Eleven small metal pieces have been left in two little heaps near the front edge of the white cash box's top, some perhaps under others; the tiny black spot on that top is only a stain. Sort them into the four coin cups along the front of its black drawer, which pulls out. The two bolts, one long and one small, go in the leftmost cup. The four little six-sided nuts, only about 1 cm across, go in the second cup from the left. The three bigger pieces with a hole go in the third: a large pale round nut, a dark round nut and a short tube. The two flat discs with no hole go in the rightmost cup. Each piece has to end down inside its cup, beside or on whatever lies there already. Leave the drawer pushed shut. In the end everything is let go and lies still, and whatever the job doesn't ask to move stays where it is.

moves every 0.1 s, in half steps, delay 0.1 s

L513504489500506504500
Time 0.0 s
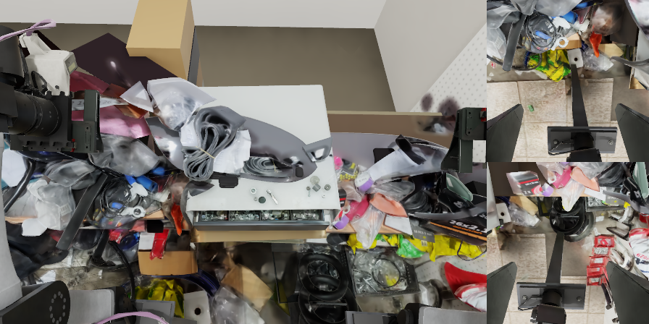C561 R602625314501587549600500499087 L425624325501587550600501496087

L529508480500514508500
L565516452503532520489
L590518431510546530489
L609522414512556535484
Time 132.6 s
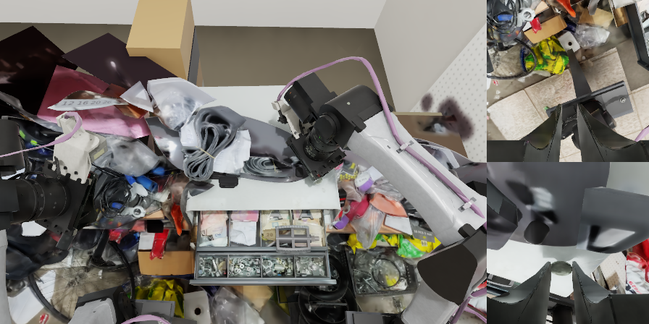C561 R542657324497598521585492553020 L434636296523587543591497458014

R490492509
R489502511
R490504509
R490504509
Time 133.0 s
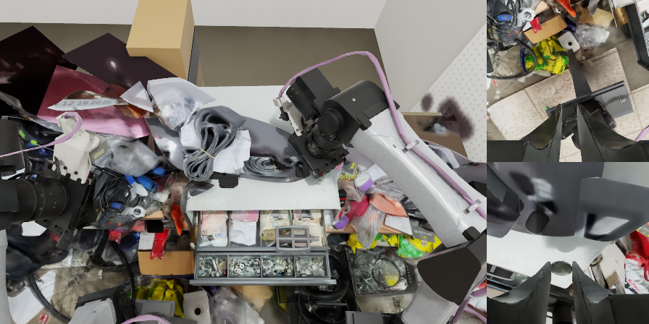C561 R542655324496598521585492553020 L434636296523587543591497458014

R490504509
R492504506
R494502504
hold
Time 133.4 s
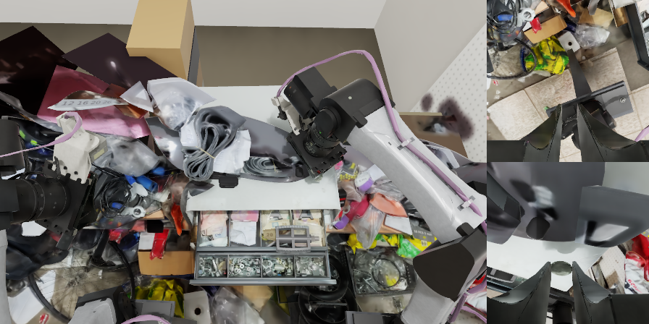C561 R542656325497598521585492553020 L434636296523587543591497458014

hold
hold
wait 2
R499500482502506502500
R498498466504510502500
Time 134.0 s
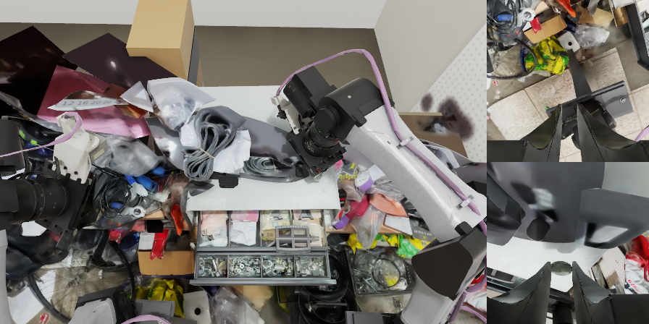C561 R541655325497598521585492552020 L434636296523587543591497458014

R495498418510522503500
R493490380518532507500
R494490352525546509500
R496500348529556510500
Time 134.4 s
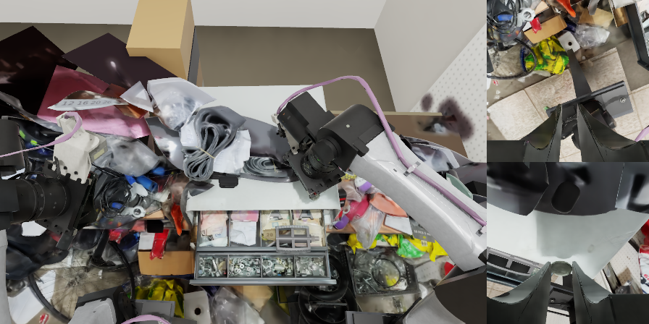C561 R539657311497597524589492545020 L434636296523587543591497458014

R500528354531570510500
R500550362533580512500
R507582409529568510500
R510604455523552509500
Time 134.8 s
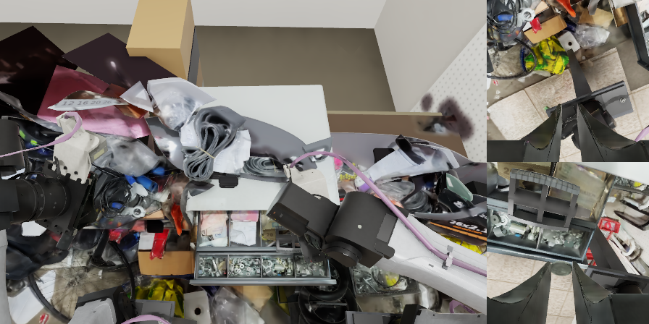C561 R536662283500593536597491522020 L434636296523587543591497458014

R518600493516536505500
R522586503512522499500
R520562507510512499500
R520550505508506496500
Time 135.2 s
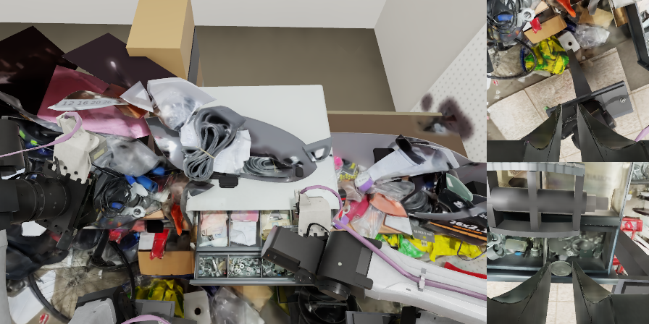C561 R535677280503591541600495504020 L434636296523587543591497458014

R520532503506502496500
R518520503506502496500
R516514503506500494514
R516510503506500496506
